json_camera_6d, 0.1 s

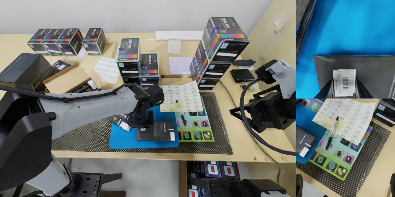R 277 15 328, -26 1 97, 87 -43 24, 97. L -25 126 551, 4 55 83, 100 -1 -4, 25. Camera 560, -2 -52 -85
{"right": {"position": [0.277, 0.015, 0.328], "rotation": [-0.422, -0.901, -0.099, 0.869, -0.433, 0.239], "gripper": 0.097}, "left": {"position": [-0.025, 0.126, 0.551], "rotation": [0.014, -0.834, 0.551, 0.999, -0.012, -0.043], "gripper": 0.025}}

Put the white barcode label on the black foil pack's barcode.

{"right": {"position": [0.277, 0.015, 0.328], "rotation": [-0.423, -0.901, -0.100, 0.869, -0.434, 0.239], "gripper": 0.098}, "left": {"position": [-0.022, 0.128, 0.552], "rotation": [0.014, -0.834, 0.551, 0.999, -0.012, -0.043], "gripper": 0.034}}
